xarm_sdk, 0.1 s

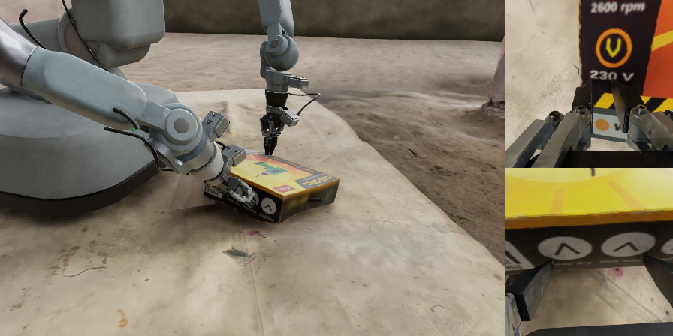R 350 -124 84, 21 58 -79, 92 -39 -3, 88. L 338 169 98, -8 -10 -99, -34 -93 12, 19. Camera 627 -885 532, -28 87 -41, 95 31 0
right.set_servo_cartesian([349.8, -123.9, 83.5, -177.5, -38.1, 65.7])
right.set_gripper_position(736)
left.set_servo_cartesian([337.7, 169.1, 98.4, 173.2, 2.1, -20.4])
left.set_gripper_position(158)

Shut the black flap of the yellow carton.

right.set_servo_cartesian([344.6, -135.4, 91.8, -177.4, -38.1, 65.7])
right.set_gripper_position(727)
left.set_servo_cartesian([336.2, 169.1, 108.9, 173.2, 2.1, -20.4])
left.set_gripper_position(168)
